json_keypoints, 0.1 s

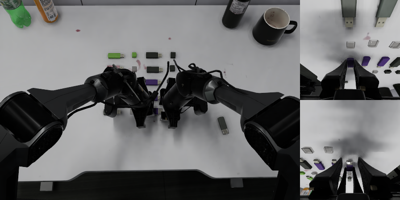R 296 -61 16, 0 26 -97, -100 0 0, 42. L 297 -16 20, 1 -34 -94, 100 0 1, 18. Camera 0 -1 852, 37 -2 -93, 0 -100 2
{"right": {"points": [296.0, -91.4, 132.4, 327.6, -60.7, 16.5, 265.4, -60.6, 16.3]}, "left": {"points": [296.6, 25.4, 132.8, 316.6, -15.6, 20.2, 278.3, -15.7, 19.9]}}

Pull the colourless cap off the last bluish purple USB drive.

{"right": {"points": [296.2, -90.6, 131.0, 327.7, -58.8, 15.4, 265.3, -58.4, 15.3]}, "left": {"points": [296.5, 25.3, 132.8, 310.2, -15.8, 20.2, 284.5, -15.8, 20.0]}}
